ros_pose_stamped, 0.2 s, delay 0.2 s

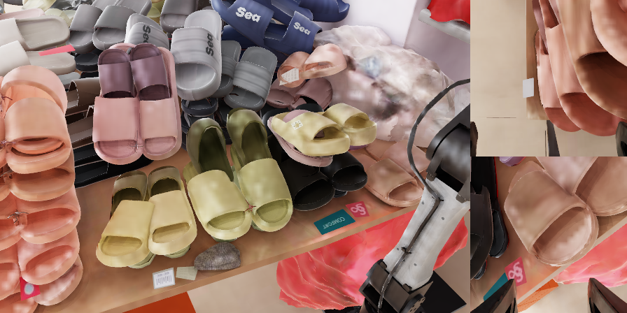R 179 -578 106, 75 14 -65, -38 -71 -59, 51. L 277 357 302, 45 -1 -89, 2 -100 3, 98. Camera -255 59 729, 71 -27 -65, -35 -94 0
right_pose: {position: {x: 0.1786, y: -0.5782, z: 0.1057}, orientation: {x: -0.851, y: 0.315, z: -0.359, w: 0.216}}
right_gripper: {position: 0.0506}
left_pose: {position: {x: 0.2767, y: 0.3571, z: 0.3022}, orientation: {x: 0.973, y: 0.015, z: 0.229, w: 0.010}}
left_gripper: {position: 0.0982}

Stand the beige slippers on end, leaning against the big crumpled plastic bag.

right_pose: {position: {x: 0.1790, y: -0.5979, z: 0.0990}, orientation: {x: -0.838, y: 0.310, z: -0.387, w: 0.227}}
right_gripper: {position: 0.0499}
left_pose: {position: {x: 0.2768, y: 0.3571, z: 0.3024}, orientation: {x: 0.973, y: 0.015, z: 0.230, w: 0.010}}
